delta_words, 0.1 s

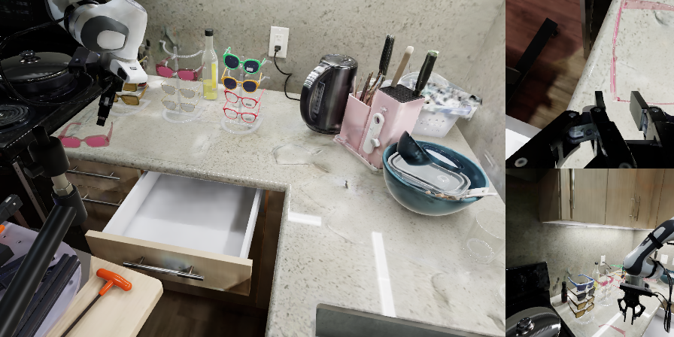R -419 507 838, -41 91 -9, -21 0 98, 31. Camera 613, 3 63 78, 100 -5 0

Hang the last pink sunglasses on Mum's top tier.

R left 1 down 1 away 6 tipleft 1 close 1
